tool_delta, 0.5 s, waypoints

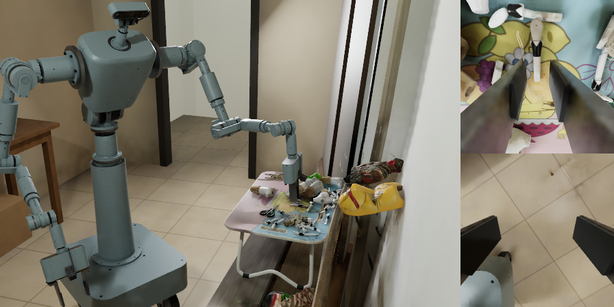R -568 1058 1368, 24 94 -25, -77 2 -64, 88. L 268 812 1695, 10 99 -4, -40 1 -92, 25. Base. Camera 855, 0 34 94, 100 0 0

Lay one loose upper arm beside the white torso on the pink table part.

L500499526500500500475 B500500500
